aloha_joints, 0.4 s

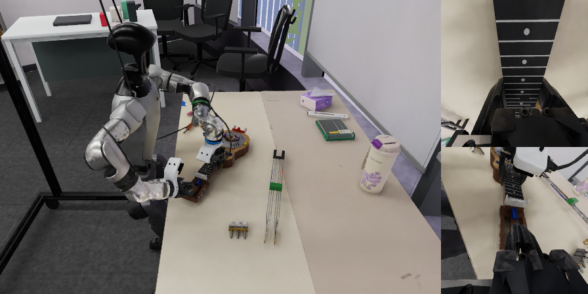R joints 43 -92 11 -12 30 -40 5, 174 -193 52, 58 64 -50, 81 -50 29, 2. L joints -88 6 -84 10 -6 61 -68, 246 -59 26, 0 -1 -100, -89 45 0, 44. Camera 257 -963 768, 1 81 -59, 100 -2 0
[-1.543, 0.111, -1.462, 0.174, -0.104, 1.057, -1.183, 0.54, 0.757, -1.614, 0.189, -0.216, 0.520, -0.705, 0.091, 0.03]

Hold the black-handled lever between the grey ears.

[-1.543, 0.106, -1.462, 0.174, -0.104, 1.057, -1.180, 0.72, 0.758, -1.615, 0.189, -0.216, 0.520, -0.705, 0.090, 0.02]
